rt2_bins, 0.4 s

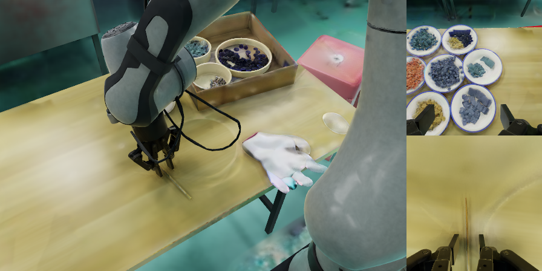R 408 -180 14, -25 -5 -97, 16 -99 1, 30. L 348 361 404, 48 -1 -87, -1 -100 1, 88. Camera -43 -1 702, 54 -35 -76, -54 -84 1

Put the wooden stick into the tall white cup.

0 127 128 132 127 127 129 255 128 128 128 128 128 128 0
